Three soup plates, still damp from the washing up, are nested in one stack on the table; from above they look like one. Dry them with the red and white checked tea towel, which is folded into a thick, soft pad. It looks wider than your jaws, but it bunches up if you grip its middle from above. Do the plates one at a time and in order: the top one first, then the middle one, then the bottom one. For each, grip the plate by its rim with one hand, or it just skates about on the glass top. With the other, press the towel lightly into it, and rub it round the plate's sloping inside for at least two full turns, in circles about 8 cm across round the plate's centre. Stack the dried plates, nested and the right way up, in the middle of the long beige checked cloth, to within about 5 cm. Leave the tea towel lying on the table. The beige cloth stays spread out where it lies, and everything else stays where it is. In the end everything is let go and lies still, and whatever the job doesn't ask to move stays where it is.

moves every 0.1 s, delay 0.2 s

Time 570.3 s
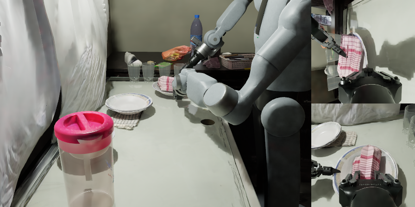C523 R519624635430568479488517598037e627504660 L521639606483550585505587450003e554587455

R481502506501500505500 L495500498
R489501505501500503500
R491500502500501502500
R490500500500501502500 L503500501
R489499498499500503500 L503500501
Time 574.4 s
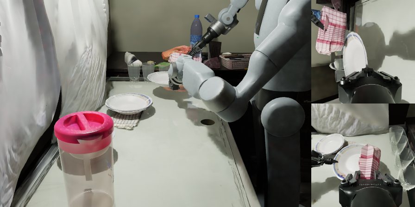C523 R539594641430569481490516598036e633466642 L514623598481550585506587450003e549581447

R504495500 L480493474500497500498
R498495500 L481495474500498500498
R497496499 L479497472501498500498
R496496499 L478496473501497500498
R496496499 L479497473500497500498
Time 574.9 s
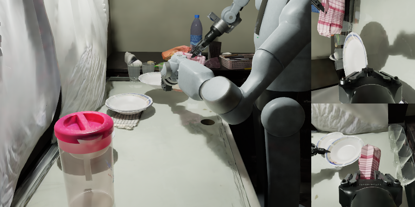C523 R542594641431569481489516598036e633464640 L503622583477551583508586450003e550577437

R496496499 L480497474501498500498
R497496499 L478496473501497500498
R498497499 L477498471500497500498
R499498500 L477497472501497500498e507496485
R499499499 L476499472501497500498e508498486
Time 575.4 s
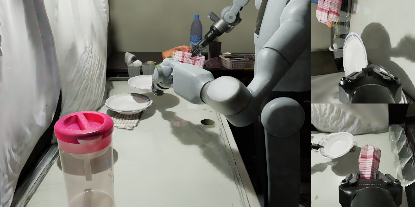C523 R542593641430569481489516598036e633464640 L492621567473551582511586450003e553573426

L478503472501497499498
L478504473500497499498
L486502483
L489502487501498500498
L489503488
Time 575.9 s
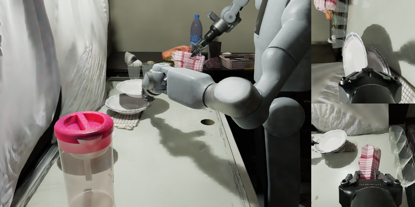C523 R542593641430569480489516598036e634464640 L483623554470551581513586450003e555572420

L488506486500498500498
L490505489
L492502492501498500498
L494501494
L496502496
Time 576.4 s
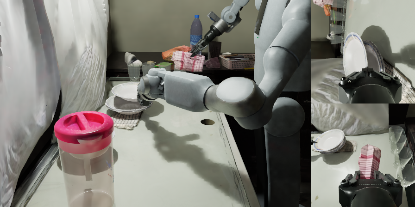C523 R542593641430569480489516598036e634463640 L479625549469550581513586451003e556571418

L495501497
L495502495
L495502495
L495501496
L496502496
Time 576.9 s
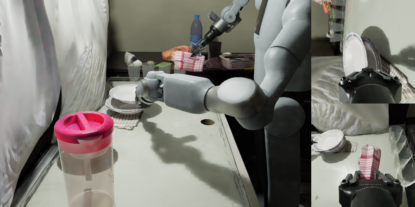C523 R542593641430569480489516598036e634463640 L477626547468550580514586451003e557571418

L496501497500499499498
L497500499
L498498501
L498496501
L498497501
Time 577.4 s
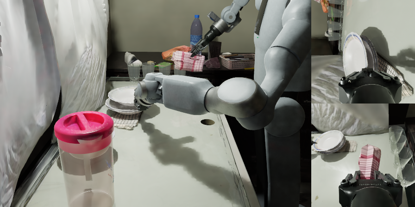C523 R542593641430569480489516598036e634463640 L477628545468551580514586451003e557571417

L498497502
L499498501
hold
hold
hold
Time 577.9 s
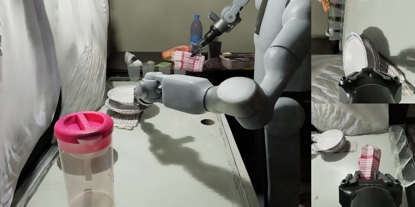C523 R542593641430569480489516598036e633464641 L476627546468551580515586451003e556570418

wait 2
R495505492499500500500 L497507499
R490511483498500500500 L495514498499500499498
R489515475496500500500 L496516498
R490515474496500499500 L497513499
R489516474496499499500 L498510500
R488515474496499500500 L500511500
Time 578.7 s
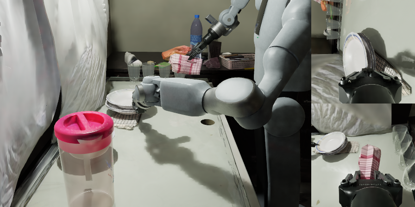C523 R537597634430568479490519598036e632469644 L474631545468551580515586451003e556571419

R489515474496499499500 L501506501499500499514
R489515474496499499500 L501501501499500499507
R488515474496500500500 L501497499500500500511
R489515474496500499504 L503498497500500500506
R490515473496499499500 L506494489
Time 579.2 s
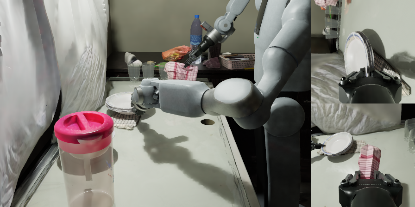C523 R530604622430567475490525596036e630480651 L474632546468552580516586451011e556571419

R488514474496499500500 L508491481
R490517477496499500500 L509485477
R490518480496500500500 L511482478
R494516490497500499500 L510479483
R497512496 L508480488
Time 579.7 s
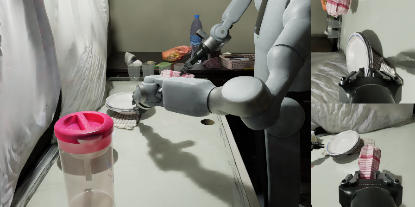C523 R525612611430566471489531595035e628493657 L477626536468551579516586451015e559568412

R499510501 L506481492e506497492
R500509499499500500500 L504484493e506498494
R501506500 L504493497
R501504500 L504496497
R502503500 L504495496
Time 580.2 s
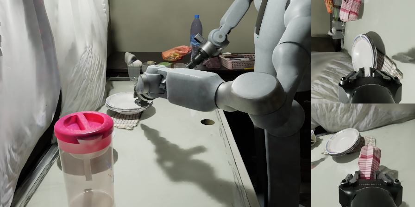C523 R523616610430565469489532594035e627499659 L478617532468551580516586451015e562564407

R502503499 L502493496
R502503499 L502494497
R502503499 L502495497
R501502500 L502496497
L502495497
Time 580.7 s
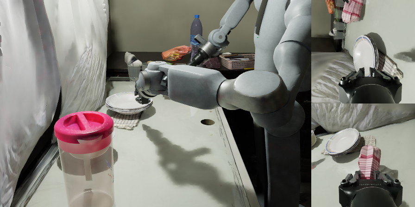C523 R524616610431565469489532594035e627500659 L479614531468551580516586451015e563563405

L501495497
L501498498
hold
L501501499
L501501499
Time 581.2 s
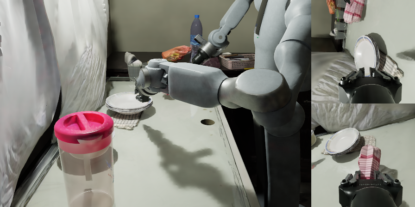C523 R524616610431565469489533594035e627500659 L480612530468551580516586451015e563562404

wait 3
R500501501
R500503503
R500504505
R500503504
R499503504
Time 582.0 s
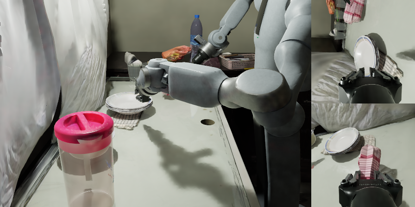C523 R524617611431565469489533594035e627501660 L480613530468552580516586451015e563562404

R499503504
R499503505
R499502504
R499503503
R500503504
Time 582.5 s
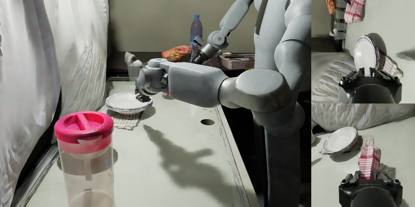C523 R524619613431565469489533594035e627502660 L480613530468552580516586451015e563562404

R500504505
R499503504
R499502503
R499503504
R499504505
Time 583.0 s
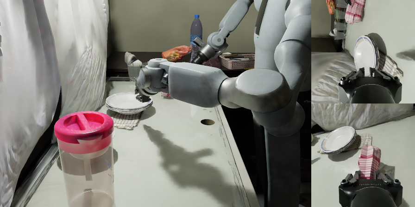C523 R523620615431565469489533594035e627503660 L480613530468552580516586451015e563562404

R500503504
R500502504
R499503504
R499504504
R499504504
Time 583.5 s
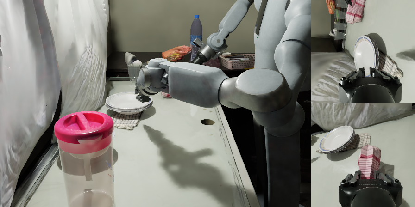C523 R523622617431565469489533594035e627504660 L480613530468552580516586451015e563562404

R499504504
R500504504
R500504504
R500504503
R500505503
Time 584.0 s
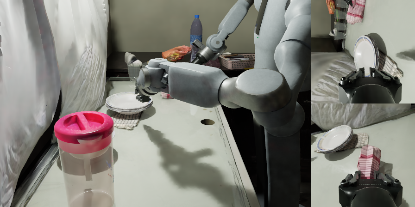C523 R523624618431565469489533594035e627506661 L480613530468552580516586451015e563562404

R500505503
R501506503
R501505502
R501505502
R500505502
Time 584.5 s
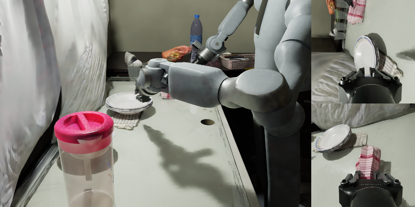C523 R523626619431565469489533594035e627508661 L480613530468552580516586451015e563562404

R500506503
R500505502
R501505502
R501505502
R501506502
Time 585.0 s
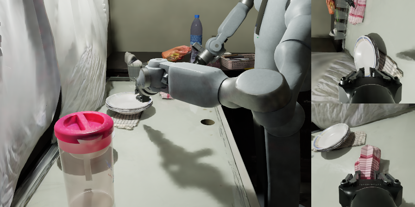C523 R523628620431565469489533594035e627510661 L480613530468552580516586451015e563562404

R500504501
R500503501
R500500500
hold
hold
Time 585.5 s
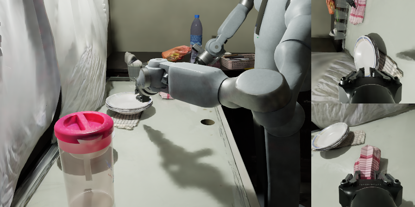C523 R523629621431565469489533594036e627511661 L480613530468552580516586451015e563562404

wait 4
R500500501500500500540
R500500501500500500540
R499500500500500501540
R499500500500500501530
R500501500500500500518
R500501500500500500508
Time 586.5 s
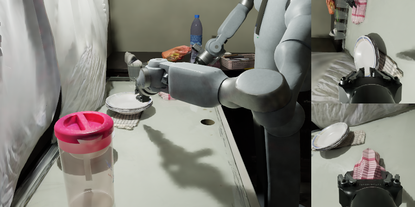C523 R522629621430565469489532594086e627511661 L480613530468552580516586451015e563562404

hold
hold
hold
hold
hold
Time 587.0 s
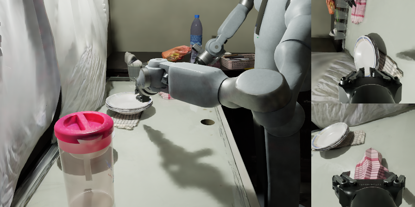C523 R522629621430565469489532594094e627510661 L480613530468552580516586451015e563562404

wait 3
R509488503
R517475506
R524463506
R528456503
R525459499
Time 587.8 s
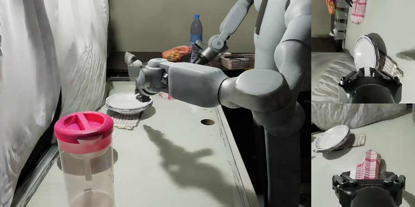C523 R528620623430564469489533594094e627499659 L480613530468552580516586451015e563562404

R519466497
R510481497
R503494499
hold
hold
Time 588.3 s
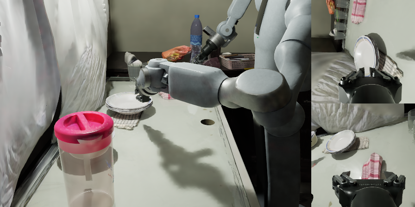C523 R536607623431565469489532594094e627480652 L480613530468552580516586451015e563562404

hold
hold
hold
hold
hold
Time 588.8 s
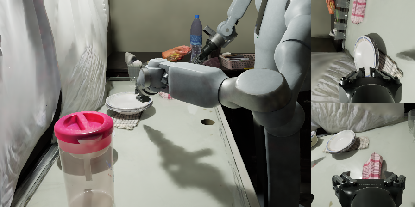C523 R536607622430565469489532594094e627480652 L480613530468552580516586451015e563562404

hold
hold
hold
hold
hold
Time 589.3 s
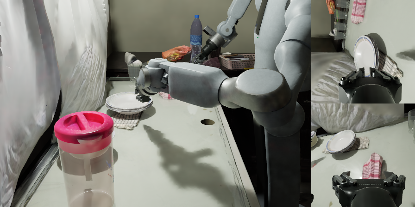C523 R536607622430565469489532594094e627479652 L480613530468552580516586451015e563562404

hold
hold
hold
hold
hold
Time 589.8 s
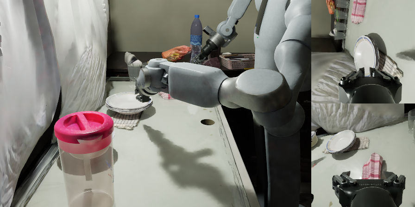C523 R536607622430565469489532594094e627479652 L480613530468552580516586451015e563562404

done
